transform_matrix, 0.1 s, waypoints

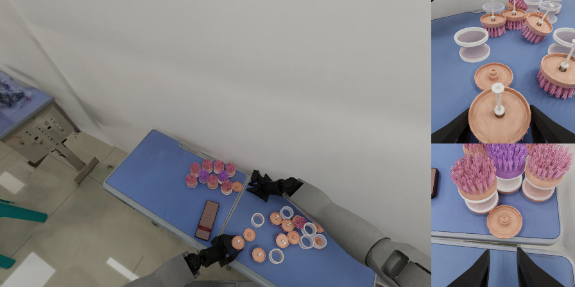R 533 -100 56, 30 68 -67, 91 -42 -1, 26. L 304 -30 22, 38 -85 -38, -91 -41 0, 54. Base. Camera 161 61 972, 56 -1 -83, -1 -100 0
right matrix: 0.286 0.909 0.305 0.533 0.603 -0.418 0.680 -0.100 0.745 -0.010 -0.667 0.056; gripper: 0.026
left matrix: 0.151 -0.914 0.377 0.304 -0.344 -0.406 -0.847 -0.030 0.927 -0.002 -0.376 0.022; gripper: 0.054
base: 0.000 0.000 0.000

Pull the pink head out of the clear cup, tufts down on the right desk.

right matrix: 0.284 0.907 0.310 0.536 0.603 -0.420 0.678 -0.097 0.746 -0.006 -0.666 0.055; gripper: 0.027
left matrix: 0.143 -0.916 0.376 0.304 -0.352 -0.402 -0.845 -0.031 0.925 -0.011 -0.380 0.021; gripper: 0.067
base: 0.000 0.000 -0.001
